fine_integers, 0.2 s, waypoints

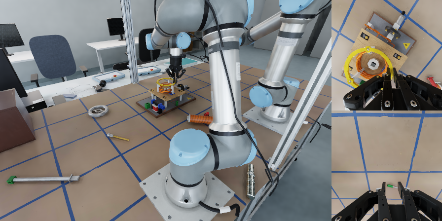R 440 -425 158, 1 -34 -94, 100 3 0, 34. L 514 -33 162, 1 0 -100, -84 -55 -1, 10. Camera -235 641 579, 66 -52 -54, -63 -78 -1
44004,-42479,15759,20042,20548,-3514,3446,51449,-3270,16175,-27629,14885,-92,1004

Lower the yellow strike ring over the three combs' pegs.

43980,-42515,15781,20073,20558,-3577,3375,51449,-3270,15775,-27664,14821,-75,0
